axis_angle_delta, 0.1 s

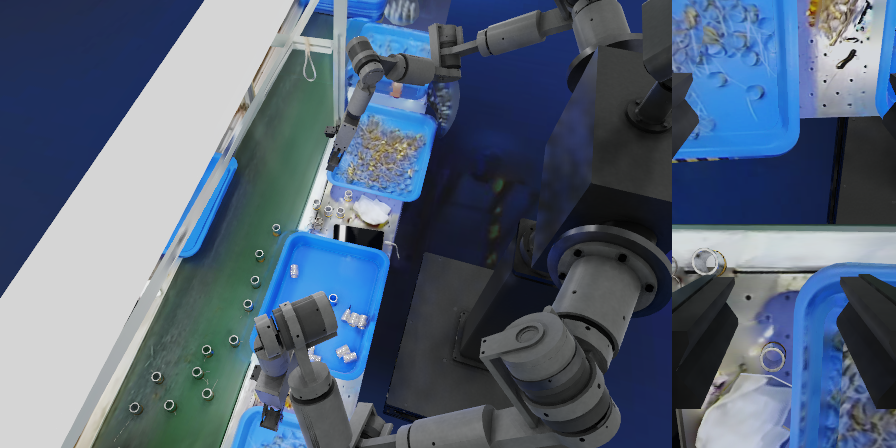R 531 -214 161, 27 2 -96, 7 -100 -1, 43. L 406 476 279, 2 -1 -100, 2 -100 1, 74. Camera 238 678 1275, 16 -52 -84, -95 -30 0

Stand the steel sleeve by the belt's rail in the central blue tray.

right position: 1.7 4.2 -2.2; rotation: 0.05 -0.91 0.41 2.3; gripper: 4.4
left position: 0.2 0.0 0.1
